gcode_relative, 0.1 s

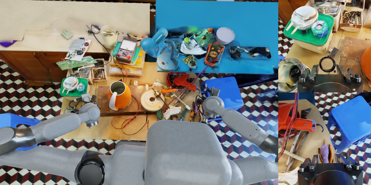R 435 -324 118, 36 -9 -93, -26 -97 0, 40. L 358 380 141, 42 28 -86, 40 -91 -10, 45. Camera 16 59 1258, 37 1 -93, 8 -100 2

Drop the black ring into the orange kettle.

T1 G91 G1 X0.0 Y0.0 Z0.0 A0.0 B0.0 C0.0 S40.3
T2 G91 G1 X-0.6 Y-2.1 Z12.4 A0.2 B-0.1 C-5.6 S25.7
